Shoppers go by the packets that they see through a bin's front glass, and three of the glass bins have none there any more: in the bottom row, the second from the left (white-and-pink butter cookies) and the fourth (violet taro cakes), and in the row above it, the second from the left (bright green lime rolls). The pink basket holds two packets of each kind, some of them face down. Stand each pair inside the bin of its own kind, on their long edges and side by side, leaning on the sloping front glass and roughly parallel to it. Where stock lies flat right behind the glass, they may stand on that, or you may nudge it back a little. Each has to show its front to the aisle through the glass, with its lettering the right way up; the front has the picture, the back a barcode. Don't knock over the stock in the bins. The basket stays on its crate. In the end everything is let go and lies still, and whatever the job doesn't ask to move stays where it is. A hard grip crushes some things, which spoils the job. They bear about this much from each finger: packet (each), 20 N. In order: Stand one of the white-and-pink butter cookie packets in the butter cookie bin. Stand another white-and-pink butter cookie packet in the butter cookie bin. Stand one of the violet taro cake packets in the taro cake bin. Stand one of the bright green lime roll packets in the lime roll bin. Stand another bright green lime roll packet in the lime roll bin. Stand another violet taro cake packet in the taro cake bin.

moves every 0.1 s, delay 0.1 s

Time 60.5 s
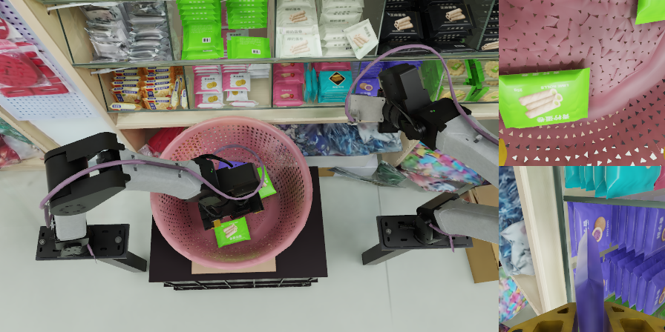C570 R574715367503578562500438578013 L488753307525596489594479526093

R501500498 L478512494497499509500
R501500498 L484508495497499507500
R501500498 L490503497498499504500
R501500498 L496501499
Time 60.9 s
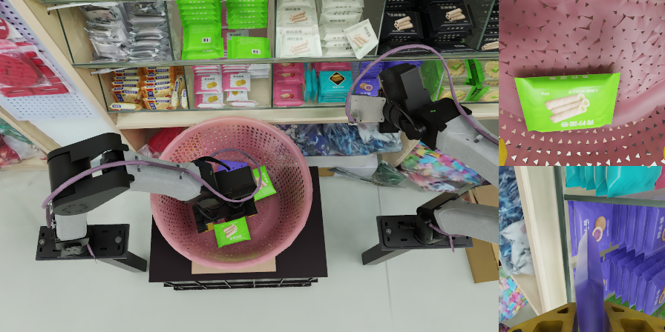C570 R574714366503578562500438578013 L483756306518598487595486527093

hold
hold
hold
hold
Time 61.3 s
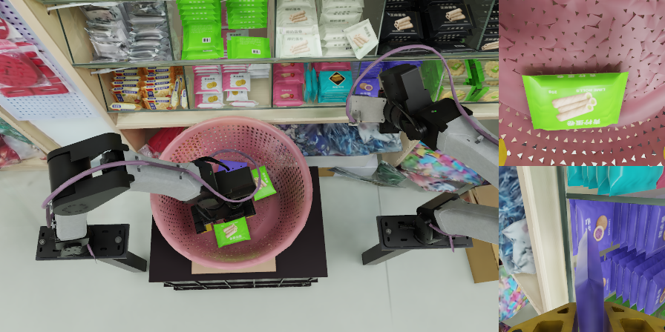C570 R574715366503579562500438579013 L482756305517598486595487527093

hold
R498501503 L501504501502501500500
R497501506501500501500 L501507502503501501500
R496506510502500501500 L501516502503502502500
R495511514503500502500 L501523502503503504500
R496519517 L504527501503503504500
R497526518 L508527501503503504500
